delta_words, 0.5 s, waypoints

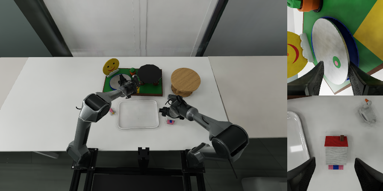R 171 822 364, 4 97 24, 98 0 -19, 74. L -142 851 594, -36 73 59, 34 68 -64, 44. Camera 907, 0 86 52, 100 0 0

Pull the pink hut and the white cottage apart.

R close 1 L right 17 up 5 near 19 cw 1 tipright 2 open 1
